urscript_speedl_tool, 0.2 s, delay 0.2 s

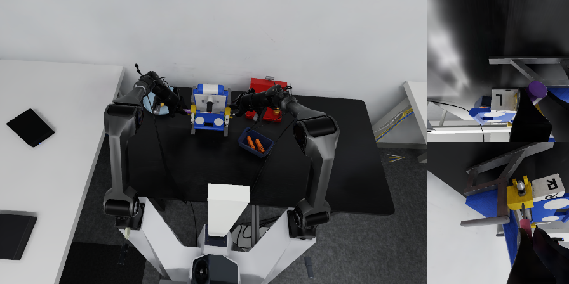R 99 811 603, -62 72 33, -46 1 -89, 11. L -118 878 620, 53 85 -1, 7 -3 100, 20. Camera 988, 2 89 46, 100 -2 0

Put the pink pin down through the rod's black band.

speedl(in_tool([0.000, 0.000, 0.000, -0.01, -0.01, 0.03]), a=5) # right
rq_move(255) # right
speedl(in_tool([0.000, 0.000, 0.000, 0.00, 0.00, 0.00]), a=5) # left
rq_move(233) # left
